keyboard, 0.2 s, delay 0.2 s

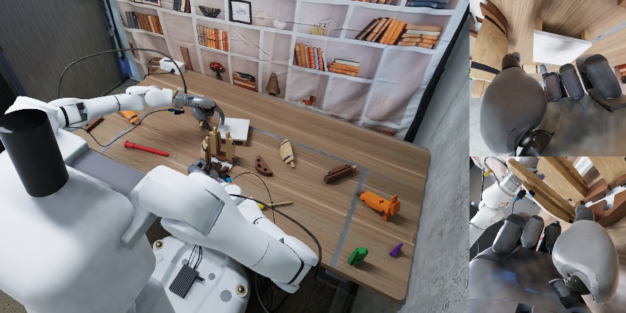R -109 909 814, 19 4 98, 98 6 -19, 44, tips -65 -137 233, -62 -193 232, -28 -136 138, -7 -141 132, 7 -152 120. L -78 863 977, 35 88 -31, 67 -1 74, 48, tips -69 138 222, -69 197 222, -32 148 126, -15 158 120, 5 162 111. Camera 965, 0 73 68, 100 0 0

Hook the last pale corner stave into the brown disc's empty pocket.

R> d18 f1 s15 e3 j3 z13 thumb -1 3 0 index -2 -4 0 L> z2
